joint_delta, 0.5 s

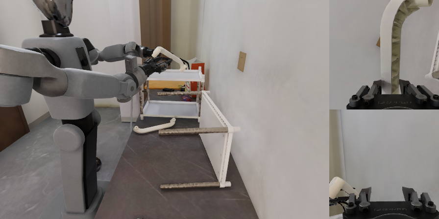R joints -146 -33 94 125 89 30 6, 467 39 506, 53 82 21, 85 -52 -11, 58. L joints 127 -28 -95 -129 -17 0 18, 485 312 482, 90 -42 -6, -24 -38 -89, 32. Camera 514 -856 646, -5 91 -41, 100 6 0

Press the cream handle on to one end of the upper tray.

R477522529505516502502501 L527296635494794395200468
